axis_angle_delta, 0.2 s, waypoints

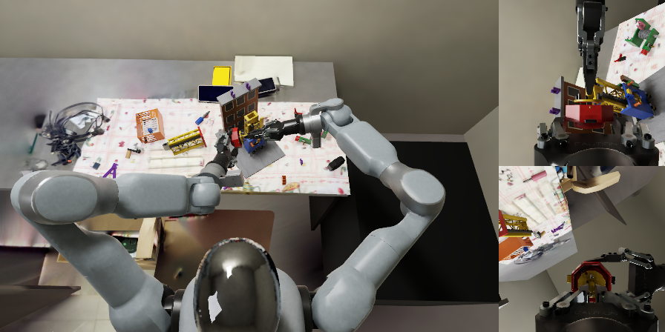R 532 -21 322, -9 98 -19, -86 2 52, 10. L 528 23 313, 85 -26 -46, -51 -22 -83, 65. Camera -1 -19 1221, 43 -1 -90, -2 -100 0

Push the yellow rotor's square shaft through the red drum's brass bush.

right position: -0.1 1.1 -0.3; rotation: -0.45 -0.42 0.79 0.1; gripper: 0.0
left gripper: 2.3
